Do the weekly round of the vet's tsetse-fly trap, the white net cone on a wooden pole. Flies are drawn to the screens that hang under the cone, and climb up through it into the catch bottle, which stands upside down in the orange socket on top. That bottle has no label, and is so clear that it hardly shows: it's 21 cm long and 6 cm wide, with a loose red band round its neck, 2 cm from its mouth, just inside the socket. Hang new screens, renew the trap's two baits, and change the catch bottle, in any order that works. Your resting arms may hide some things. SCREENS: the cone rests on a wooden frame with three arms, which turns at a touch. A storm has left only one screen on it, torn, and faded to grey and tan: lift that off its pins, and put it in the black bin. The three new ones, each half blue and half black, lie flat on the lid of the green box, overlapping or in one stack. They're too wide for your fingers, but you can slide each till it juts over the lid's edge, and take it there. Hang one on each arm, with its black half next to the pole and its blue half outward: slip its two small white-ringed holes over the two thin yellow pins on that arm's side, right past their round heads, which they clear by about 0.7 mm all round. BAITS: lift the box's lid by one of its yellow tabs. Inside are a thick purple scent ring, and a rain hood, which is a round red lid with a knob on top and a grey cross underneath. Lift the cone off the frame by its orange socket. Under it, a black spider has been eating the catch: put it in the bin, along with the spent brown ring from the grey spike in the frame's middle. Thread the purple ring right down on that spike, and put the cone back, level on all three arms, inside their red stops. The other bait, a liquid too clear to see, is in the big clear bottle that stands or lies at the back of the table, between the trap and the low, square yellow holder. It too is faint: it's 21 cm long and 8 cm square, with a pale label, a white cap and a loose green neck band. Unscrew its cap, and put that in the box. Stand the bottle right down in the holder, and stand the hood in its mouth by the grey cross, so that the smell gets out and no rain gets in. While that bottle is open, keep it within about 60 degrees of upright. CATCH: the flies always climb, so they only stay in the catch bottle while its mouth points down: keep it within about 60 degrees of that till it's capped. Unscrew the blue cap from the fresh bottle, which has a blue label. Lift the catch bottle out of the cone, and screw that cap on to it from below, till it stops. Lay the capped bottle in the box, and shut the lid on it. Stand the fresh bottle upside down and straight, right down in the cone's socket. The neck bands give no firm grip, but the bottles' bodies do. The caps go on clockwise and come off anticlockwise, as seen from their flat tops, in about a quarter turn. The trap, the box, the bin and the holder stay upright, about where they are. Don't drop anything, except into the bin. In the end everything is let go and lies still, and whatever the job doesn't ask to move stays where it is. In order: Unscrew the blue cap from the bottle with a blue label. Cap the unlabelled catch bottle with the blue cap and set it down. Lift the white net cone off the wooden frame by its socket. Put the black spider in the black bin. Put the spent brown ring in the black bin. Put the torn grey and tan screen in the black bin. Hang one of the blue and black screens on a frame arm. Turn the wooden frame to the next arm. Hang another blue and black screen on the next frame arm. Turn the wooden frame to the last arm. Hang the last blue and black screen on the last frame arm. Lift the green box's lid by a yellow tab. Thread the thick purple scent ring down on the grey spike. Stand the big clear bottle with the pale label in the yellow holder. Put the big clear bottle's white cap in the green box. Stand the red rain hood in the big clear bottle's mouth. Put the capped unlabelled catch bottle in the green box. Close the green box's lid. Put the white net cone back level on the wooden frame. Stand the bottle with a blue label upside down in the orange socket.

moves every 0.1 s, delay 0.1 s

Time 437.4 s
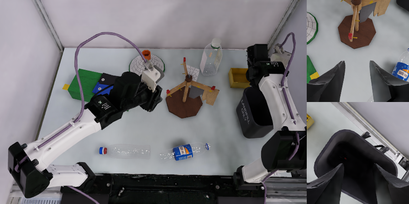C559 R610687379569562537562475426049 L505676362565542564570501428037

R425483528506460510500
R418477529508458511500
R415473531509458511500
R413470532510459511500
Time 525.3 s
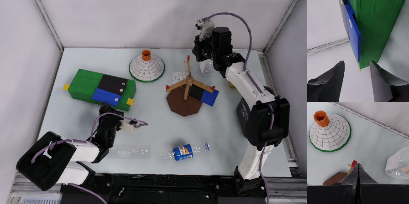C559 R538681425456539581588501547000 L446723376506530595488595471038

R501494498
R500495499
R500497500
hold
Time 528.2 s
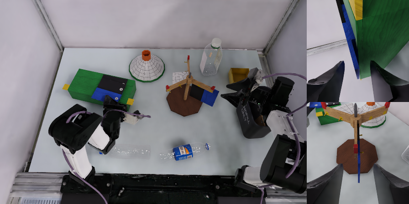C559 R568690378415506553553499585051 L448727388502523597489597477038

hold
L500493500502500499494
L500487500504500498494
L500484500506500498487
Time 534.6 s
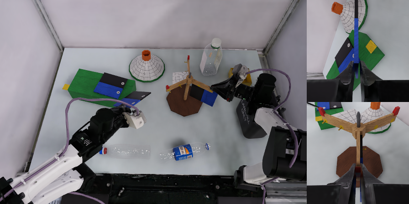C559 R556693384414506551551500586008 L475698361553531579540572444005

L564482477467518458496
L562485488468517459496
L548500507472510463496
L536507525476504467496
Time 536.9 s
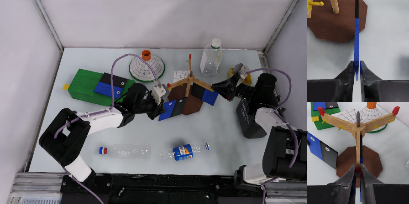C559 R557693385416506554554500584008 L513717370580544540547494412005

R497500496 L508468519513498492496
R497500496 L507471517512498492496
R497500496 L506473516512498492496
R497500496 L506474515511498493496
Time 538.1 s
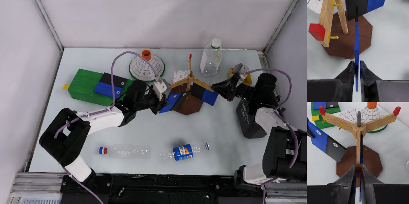C559 R557693385415507553553499585008 L517707377582529550551504414005

R498500498 L498522482490505504496
L499524480489505504496
L499524480489505504496
L498524481489504504496
R500500500500500500492 L500500500500500500496
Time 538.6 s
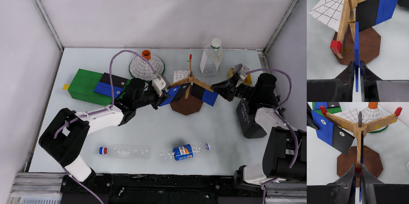C559 R557693384415507552552499585008 L517703380582525552552508415005

L500500500
hold
hold
hold
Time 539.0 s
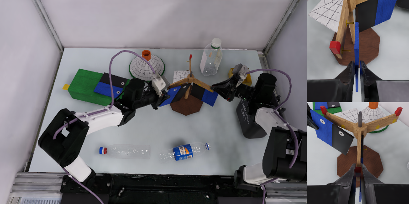C559 R557693384415507552552499585009 L517703379582524552552508415005

L500502500
L500502500
L500502500
L500502500
L499502500
L500502500
L500502500
L500502500
L499502500
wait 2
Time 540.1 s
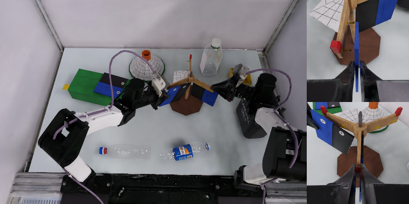C559 R557693384415507552552499585009 L517703379582525552552508415005

hold
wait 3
L499494497502501497496
L497488494504502495496
L496486492507503490496
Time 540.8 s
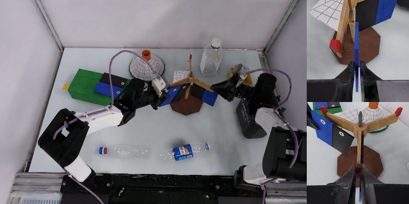C559 R557693384415507552552499585009 L516703379582525552552508415005

L494486491508504486496
L496493493509506482496
L498497497509506480496
L501499498509507479496
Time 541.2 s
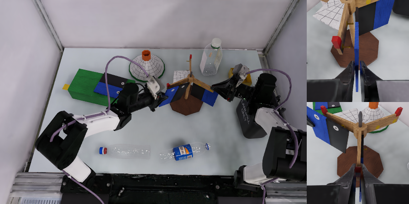C559 R557693384415507552552499585009 L514701378584513552552508415005

L502504497508508479496
L500514497505507483496
L499522498502506486496
L499516497501505490496
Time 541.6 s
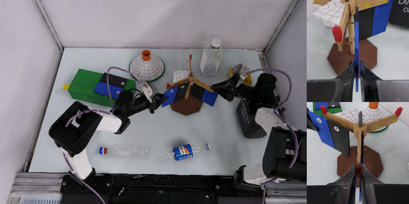C559 R557693384415507552552499585009 L515706379587498549549503413005

L498507495501504493496
L498497493502503495496
L498496494502502496496
L497501494
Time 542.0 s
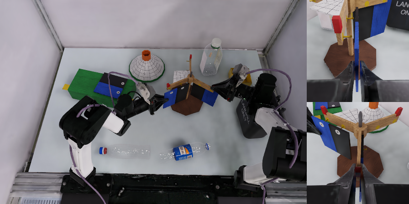C559 R557693384415507552552499585009 L515708379588492547547501412005

L497505494
L497507496
L498506498
L499505500
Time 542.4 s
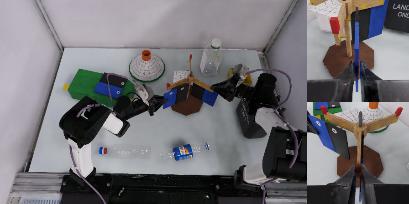C559 R557693384415507552552499585009 L514708378588490546546500411005

L500504500
L500503500
L500502500
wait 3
L502501505500501501496
L504500509
L504500509
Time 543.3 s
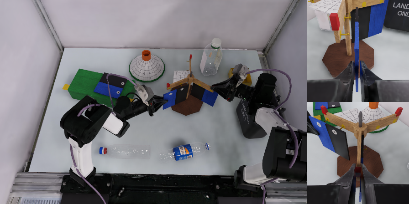C559 R557693384415507552552499585009 L514709378588491546546500411005

L504497509
L503494507
L503494506
L503494506
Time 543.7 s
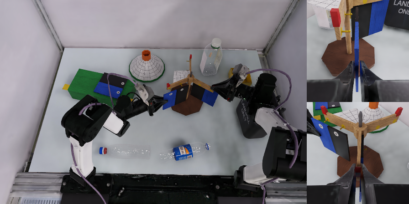C559 R557693384415507552552499585009 L514710378589492545545499411005

L503494505
L501497503
hold
hold
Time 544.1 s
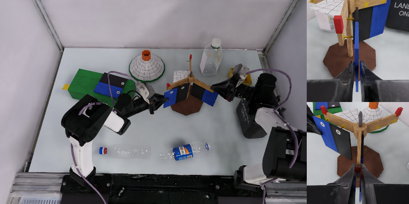C559 R557693384415507552552499585009 L515709380589491545545500411005

hold
hold
L500498500
hold
L500498500
hold
L500498500
hold
L500498501
L500498501
L500498501
L500498501
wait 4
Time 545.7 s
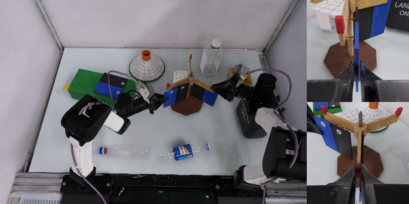C559 R557693384415507552552499585009 L515709380589491545545500411005

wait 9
L499500501
L499500502
L498500504
L497500506
L497501505
L499503503
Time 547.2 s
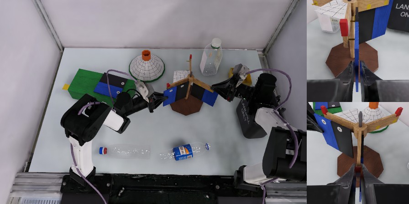C559 R557693384415507552552499585009 L514708381589490545545501411005

L500503501
L500503501
L500503501
L500503501
L500503501
L500503501
L500503501
L500503501
L500503500
L500503500
L500502499
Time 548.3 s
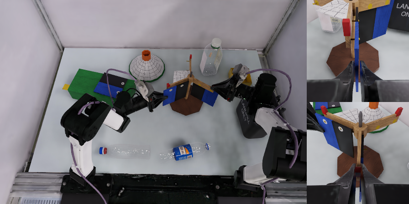C559 R557693384415506552552499585009 L514708382589491545545500411005

hold
hold
hold
L500502499
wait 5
L499502500
L499502501
L498502503
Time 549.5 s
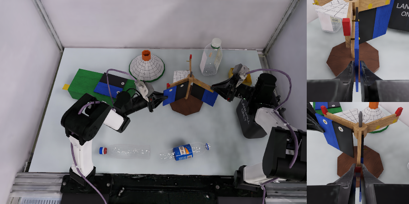C559 R557693384415506552552499585009 L514708382589490545545501411005

L497502505
L497502505
L498500504
L498500503
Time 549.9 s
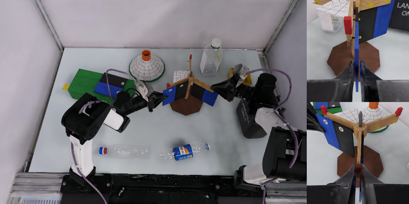C559 R557693384415506552552499585009 L514709382589490545545501411005

L498500503
L498500503
L499500503
hold
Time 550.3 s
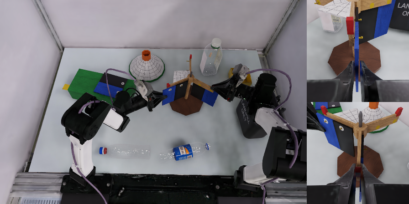C559 R557693384415506552552499585009 L513708383589490545545501411005

hold
hold
hold
L500501500499500500518
L501500499499500500518
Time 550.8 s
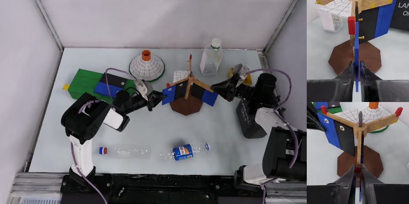C559 R557693384415506552552499585009 L513709383589491545545500411005

L501500499499500500517
hold
L501498499
L501498499
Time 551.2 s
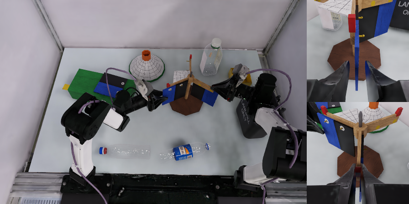C559 R557693384415506552552499585009 L513709383589492545545499411022

L501498499
R500500500500500500538 L501498499
R500500500500500500538 L501498499
R501500501500501500532 L500498499
R507502507499506499500 L500498500
R509503509499507498500 L500498500
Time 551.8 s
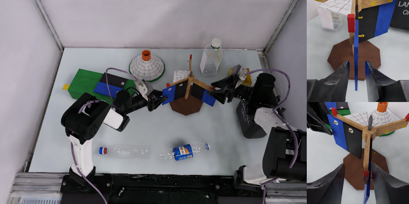C559 R554692382411505546546500589045 L513709383589492545545499411022

R509503509499507498500 L500498499
R509503508499507499500 L500498499
R507503506499506499500 L500498500
R505502504499504499500
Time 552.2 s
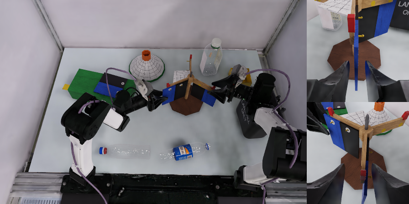C559 R555692383413506549549499587045 L513709383589492545545499411022

R503502502 L487497491502502500500
R502501500 L475496483502503499500
L464498479501501500500
L459498479501500500500
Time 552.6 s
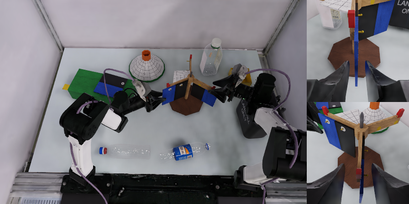C559 R556693384415507552552499586045 L510710382589492545545499411022

R509498489498499501500 L473497485
R518496479497499501500 L487499489
R537498479494507501500 L488513494497496513509
R548502481492513500500 L482526497493490526509
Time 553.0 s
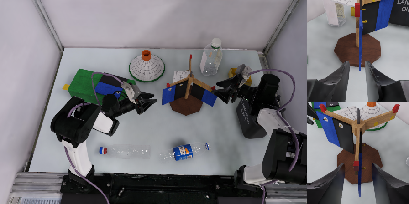C559 R561692383417507555555500583045 L501708379588491546546500411023

R527508487487517497484 L471523494497486536519
R501513492483519494484 L463521492503485541513
R481512494482520491472 L457532487507488547523
R479511494482523490483 L452543485509490551515
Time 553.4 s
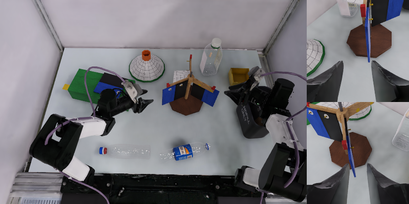C559 R569691380428516568569504572028 L495704379583507556554518418044

R490510494484529490475 L447553488509493554524
R499508494486533491486 L443558491510495556514
R493504496491528492493 L440559495508498556521
R484500498496521494500 L438556498507500555512
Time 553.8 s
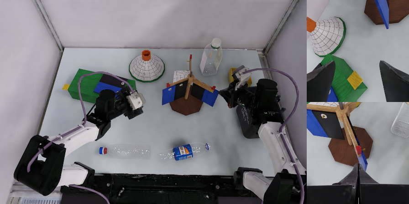C559 R562691378446531578583502556000 L483710378569531566545552428071

R480506509497513496500 L436549500505501553518
R480511519497508498500 L434541502504502551510
R488513529498506500500 L434533504502502548508
R490508536500504501500 L435527505500502546500
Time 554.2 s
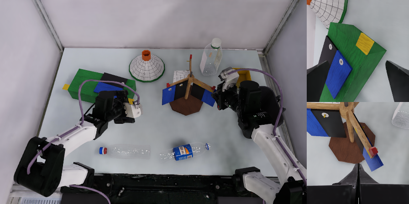C559 R555695377455540580588500548000 L465721380548552570517573434089

R500493543505506502500 L440519509498501540500
R507480549508508503500 L446511514498501535500
R511473554510508503500 L464508520497501525500
R513473557510509503500 L479510522497501518500
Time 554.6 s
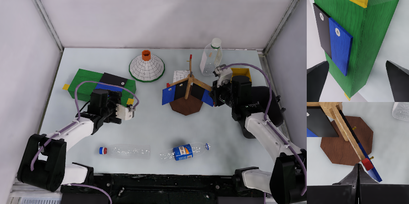C559 R555702386460546580590502544000 L448725385526564572492576435090

R508476558509507502500 L493513522496502511500
R503478558509505502500 L499514521496502507500
R494478557509503502500 L499509515497501505500
R489479556509501503500 L498504509499501504500
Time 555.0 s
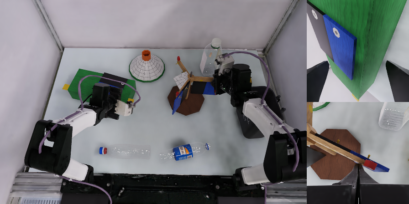C559 R559702399465546582592502538000 L446728391521569569484572433090

R482479554509499503500 L497502503
R478479552509498503500 L497502501
R470479548508497503500 L497502501
R462479544508495503500 L497502501
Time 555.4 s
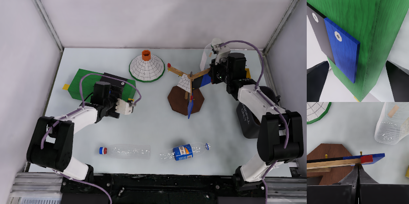C559 R557701412466545582593502538000 L446728392521569569483572433090

R458480538508494503500 L498502501
R457483531507494503500 L498502501
R459485524506494503500 L498502501
R460486521505494503500
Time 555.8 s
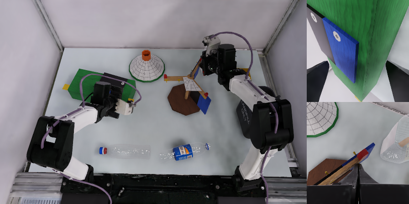C559 R547699422461543582590500543000 L445729393520570569481572433090

R470486516505495503500
R479488512504497503500
R486490508504498503500
R488491507503499503500
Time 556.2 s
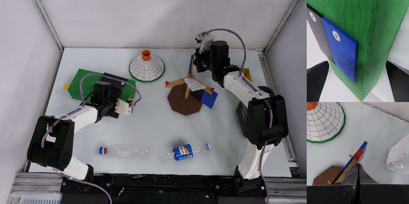C559 R541698424458542581589500546000 L445729393520570569481571433090

R488491507503499503500
R488491507503499503500
R489491507503499502500
R492493505503499502500
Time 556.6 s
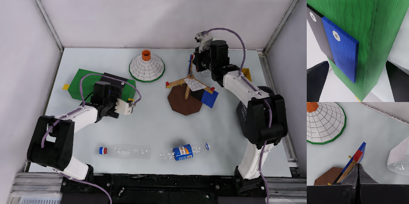C559 R540698425458541581589501546000 L445729393520570569481571433090

R496494504503500501500
R499495503
R500497502
R500498501
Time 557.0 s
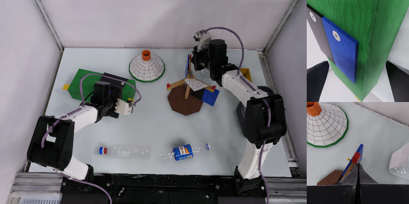C559 R539696426457539581588501547000 L445729393520570569481571433090

hold
R503494498499500499500
R505489496497500499500
R507478496496501499500
R509469495496501499500
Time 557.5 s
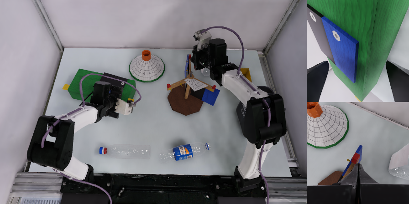C559 R538694426456539581588501547000 L445729393520570569481571433090

R510462496498502499500
R512460496499502499500
R511472494
R510485492497501499500
